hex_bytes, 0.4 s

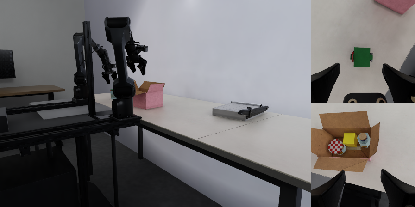R -96 39 1231, 22 86 46, 74 15 -65, 72. L -338 132 1677, 31 94 -14, -41 0 -91, 86. Camera 271, 0 18 98, 100 1 0

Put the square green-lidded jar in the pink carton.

8008008008008008004758038179908008008001EC
